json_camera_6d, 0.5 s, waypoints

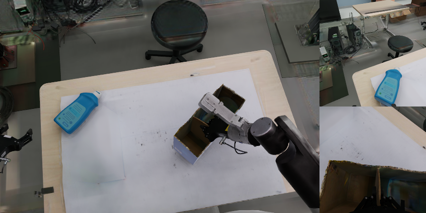R 146 64 924, -49 -5 87, 58 -76 28, 5. L -428 74 854, 16 -53 83, 98 20 -7, 69. Camera 1057, 0 -36 -93
{"right": {"position": [0.146, 0.064, 0.924], "rotation": [-0.652, -0.643, -0.401, 0.579, -0.764, 0.284], "gripper": 0.005}, "left": {"position": [-0.428, 0.074, 0.854], "rotation": [0.127, -0.822, -0.555, 0.978, 0.197, -0.067], "gripper": 0.069}}

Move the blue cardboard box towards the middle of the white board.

{"right": {"position": [0.074, 0.073, 0.920], "rotation": [-0.497, -0.799, -0.338, 0.781, -0.582, 0.225], "gripper": 0.000}, "left": {"position": [-0.428, 0.074, 0.854], "rotation": [0.127, -0.822, -0.555, 0.978, 0.197, -0.067], "gripper": 0.069}}
